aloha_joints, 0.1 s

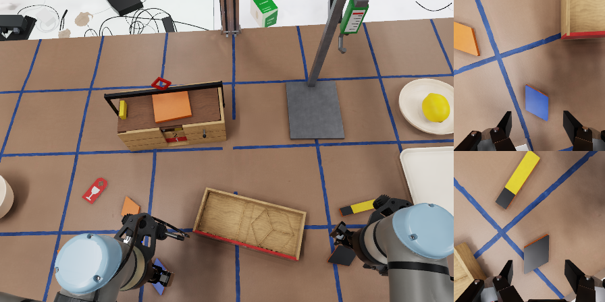R joints 81 -114 155 -131 -90 32, 242 -273 58, 0 0 -100, -66 -75 0, 73. L joints -101 -65 -151 -53 90 7, 208 196 79, -1 0 -100, -31 -95 0, 71. Camera 177 -12 798, 42 4 -91, -2 -100 -5
[-1.767, -1.140, -2.641, -0.923, 1.570, 0.117, 0.80, 1.417, -1.994, 2.702, -2.288, -1.577, 0.565, 0.82]

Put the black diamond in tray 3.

[-1.770, -1.154, -2.653, -0.896, 1.571, 0.114, 0.81, 1.417, -1.995, 2.702, -2.288, -1.577, 0.564, 0.82]
